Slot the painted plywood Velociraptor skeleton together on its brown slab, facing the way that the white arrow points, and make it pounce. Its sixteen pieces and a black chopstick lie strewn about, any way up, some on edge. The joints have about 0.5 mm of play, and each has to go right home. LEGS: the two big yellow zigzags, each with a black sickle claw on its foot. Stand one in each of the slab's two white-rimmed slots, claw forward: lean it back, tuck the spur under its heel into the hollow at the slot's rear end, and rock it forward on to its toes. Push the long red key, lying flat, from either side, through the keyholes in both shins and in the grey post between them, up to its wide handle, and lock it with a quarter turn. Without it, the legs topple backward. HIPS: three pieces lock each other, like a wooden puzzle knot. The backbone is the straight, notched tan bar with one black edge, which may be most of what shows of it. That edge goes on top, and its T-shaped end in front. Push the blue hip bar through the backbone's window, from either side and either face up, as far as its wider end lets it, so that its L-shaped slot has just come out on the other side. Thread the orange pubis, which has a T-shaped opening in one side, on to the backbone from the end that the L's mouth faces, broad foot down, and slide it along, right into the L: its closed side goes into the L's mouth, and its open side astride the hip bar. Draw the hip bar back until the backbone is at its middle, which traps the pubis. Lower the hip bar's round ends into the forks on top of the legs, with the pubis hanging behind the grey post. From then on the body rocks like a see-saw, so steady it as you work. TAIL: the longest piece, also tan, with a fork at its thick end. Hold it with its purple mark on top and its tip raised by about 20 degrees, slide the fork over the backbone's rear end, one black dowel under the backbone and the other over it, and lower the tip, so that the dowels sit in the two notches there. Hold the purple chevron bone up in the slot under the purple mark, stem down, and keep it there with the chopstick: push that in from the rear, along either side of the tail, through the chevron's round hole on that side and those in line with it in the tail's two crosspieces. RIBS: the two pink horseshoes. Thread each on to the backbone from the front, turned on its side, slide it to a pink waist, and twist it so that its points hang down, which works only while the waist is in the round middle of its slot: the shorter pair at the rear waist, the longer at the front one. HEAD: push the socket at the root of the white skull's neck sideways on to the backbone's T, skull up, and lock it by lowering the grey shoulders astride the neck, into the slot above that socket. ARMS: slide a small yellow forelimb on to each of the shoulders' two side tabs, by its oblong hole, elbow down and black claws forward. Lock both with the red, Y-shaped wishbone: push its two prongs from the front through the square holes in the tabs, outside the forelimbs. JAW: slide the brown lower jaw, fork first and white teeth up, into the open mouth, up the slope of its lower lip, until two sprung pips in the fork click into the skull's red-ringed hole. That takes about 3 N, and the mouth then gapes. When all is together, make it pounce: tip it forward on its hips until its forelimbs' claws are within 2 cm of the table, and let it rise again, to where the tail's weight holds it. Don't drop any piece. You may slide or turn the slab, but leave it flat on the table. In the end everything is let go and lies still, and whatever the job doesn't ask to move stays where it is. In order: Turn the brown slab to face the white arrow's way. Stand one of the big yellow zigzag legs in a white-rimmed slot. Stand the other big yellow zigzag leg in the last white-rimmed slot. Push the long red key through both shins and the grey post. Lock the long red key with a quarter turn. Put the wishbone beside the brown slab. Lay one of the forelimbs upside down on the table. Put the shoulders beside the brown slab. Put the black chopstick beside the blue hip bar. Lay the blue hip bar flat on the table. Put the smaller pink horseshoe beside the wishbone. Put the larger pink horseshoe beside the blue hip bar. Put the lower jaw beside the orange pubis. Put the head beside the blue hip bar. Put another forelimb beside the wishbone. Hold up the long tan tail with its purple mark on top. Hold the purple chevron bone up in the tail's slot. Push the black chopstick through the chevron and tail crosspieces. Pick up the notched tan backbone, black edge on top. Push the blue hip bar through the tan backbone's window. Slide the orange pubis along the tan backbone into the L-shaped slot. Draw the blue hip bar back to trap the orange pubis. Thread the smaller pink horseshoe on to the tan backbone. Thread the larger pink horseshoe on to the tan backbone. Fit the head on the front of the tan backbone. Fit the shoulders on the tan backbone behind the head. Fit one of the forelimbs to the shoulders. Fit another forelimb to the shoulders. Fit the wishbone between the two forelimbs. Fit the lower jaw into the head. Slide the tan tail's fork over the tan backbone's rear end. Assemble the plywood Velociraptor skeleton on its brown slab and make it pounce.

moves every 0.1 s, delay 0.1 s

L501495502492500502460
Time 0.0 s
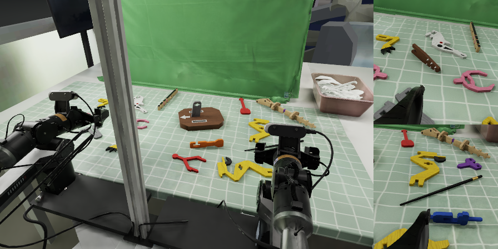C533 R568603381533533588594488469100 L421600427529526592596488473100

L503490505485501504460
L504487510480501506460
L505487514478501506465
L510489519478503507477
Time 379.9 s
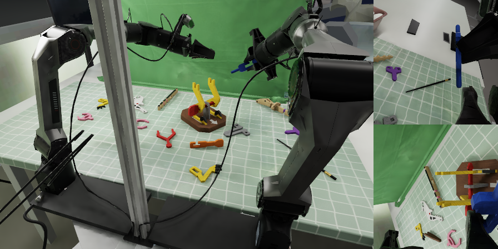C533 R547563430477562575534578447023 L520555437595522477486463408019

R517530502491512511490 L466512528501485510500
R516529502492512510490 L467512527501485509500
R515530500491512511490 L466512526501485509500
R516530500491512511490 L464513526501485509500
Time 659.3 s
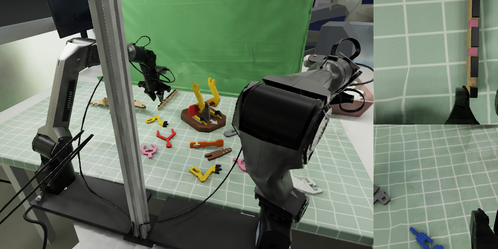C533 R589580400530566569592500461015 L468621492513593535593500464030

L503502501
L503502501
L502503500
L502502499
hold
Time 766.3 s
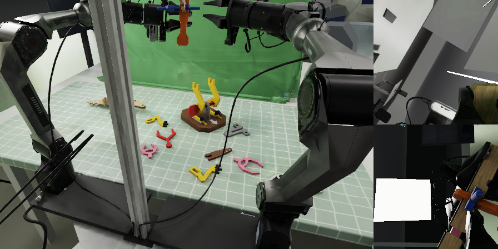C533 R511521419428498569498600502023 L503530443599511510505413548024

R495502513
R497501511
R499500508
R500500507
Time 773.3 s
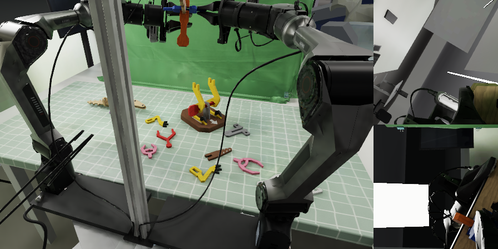C533 R507523427429498570500600503007 L503531443599512511505413548024

hold
hold
R500500501500500500511
R500500501500500500511
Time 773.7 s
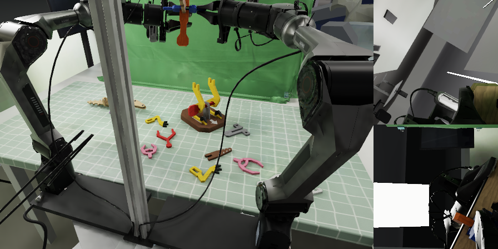C533 R507522427429498570500600503009 L503531443599511511505413549024

R500501501500500500507
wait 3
R505501495
R509501491
R510501488
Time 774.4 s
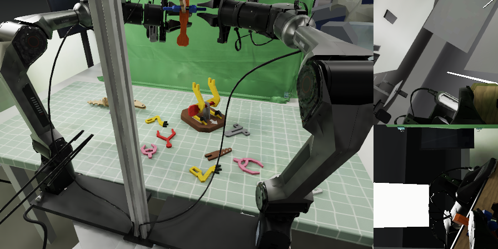C533 R508523427429498571500600503018 L503531443599511511505413549024

R507500487
R506499486
R505500487
R506500487
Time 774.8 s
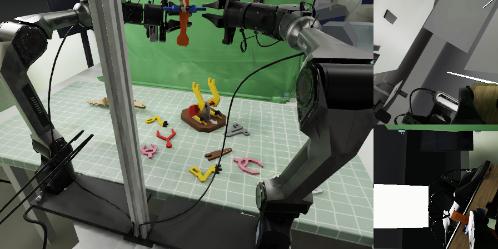C533 R511523425430498571500600503018 L503531443599511511505413549024

R505500487
R505500487
R504501488
R503501490
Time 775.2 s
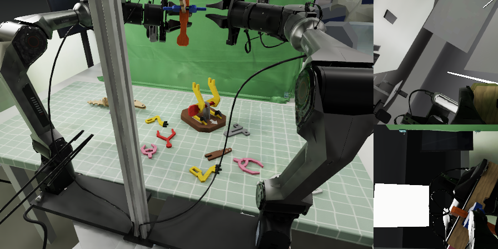C533 R513523423430498571500600503018 L503531443599511511505413549024

R501500492
R500500494
R499500494
R499500494
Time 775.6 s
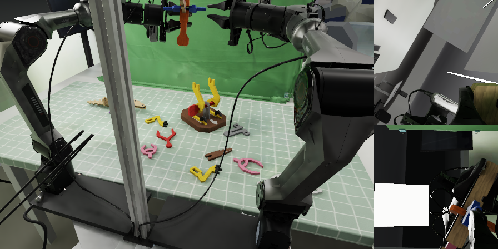C533 R514523423430498571500600503018 L503531443599511511505413549024

R499500494
R499500495
R499500497
hold
hold
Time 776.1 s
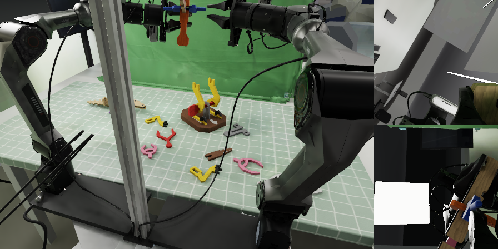C533 R513523421429498570500600503018 L503531443599511511505413548024

hold
L500507510502497502490
L500513520505493505490
L499517528508490506490
L498520532510488508490
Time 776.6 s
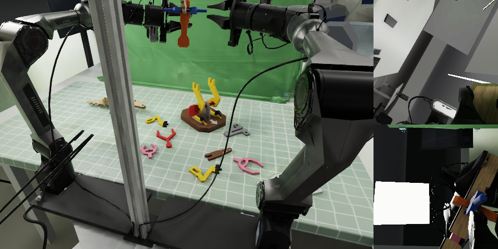C533 R513523421429498570499600503018 L503532446598513514505412546024

L497520532510488508490
L496521531510489509490
L495521531510489509490
L494521530510489509490
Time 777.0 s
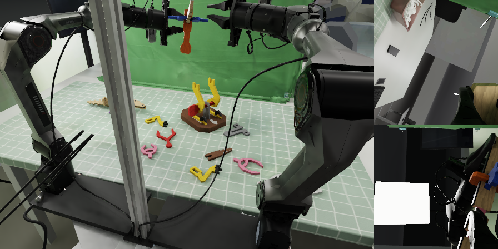C533 R513523421429498570499600503018 L502537455595518527507407537024

L493520530510489509490
L492519529510489509490
L492519528511490510490
L492519527511490510490
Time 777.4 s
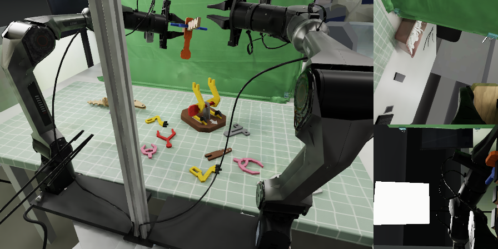C533 R513523421429498570499600503018 L500542464589522539511404527024

L491518526511491510490
L491517525511491510490
L491516524511491510490
L490515524511491510490
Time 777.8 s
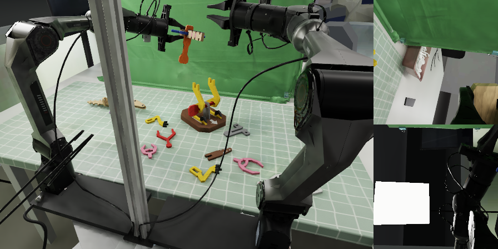C533 R513523421429498570499600503018 L498546472583524550518403517024

R503504495501500496519 L493511516508494507490
R505507491503499493519 L496508509505496505490
R500514492506498486510 L498505503502498503490
R492519495508496480500 L499505501
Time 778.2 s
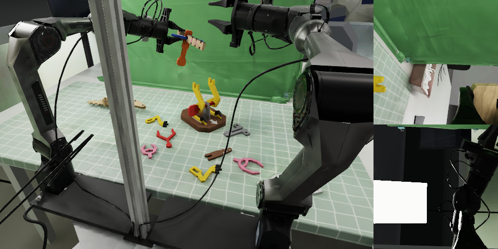C533 R514524420429499570503600504036 L496548477579525557523403511024

R488522498510496476500 L499505501
R487523499510495476500 L500504501
R488522500511495476500 L500503500
R489522501511495476500 L500502500
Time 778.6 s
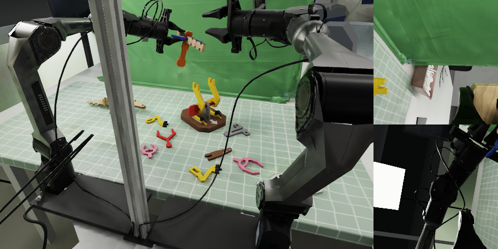C533 R511530418426510567526595515036 L496549477578525557524403510024

R489522502511495476500
R490522504511495477500
R491524505511495477500
R492525506511494477500
